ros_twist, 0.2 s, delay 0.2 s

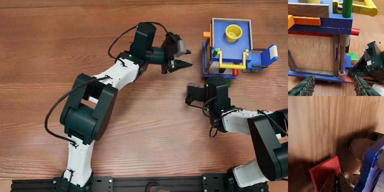R 359 -221 30, 74 -15 -66, 67 4 74, 0. L 405 -116 155, 2 -97 -26, -100 -1 0, 40. Camera 18 46 899, 33 -1 -95, -3 -100 0

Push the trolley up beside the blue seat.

right_twist: {linear: {x: 0.007, y: 0.005, z: 0.017}, angular: {x: 0.00, y: 0.00, z: 0.00}}
right_gripper: {position: 0.000}
left_twist: {linear: {x: 0.000, y: 0.000, z: 0.000}, angular: {x: 0.00, y: 0.00, z: 0.00}}
left_gripper: {position: 0.040}
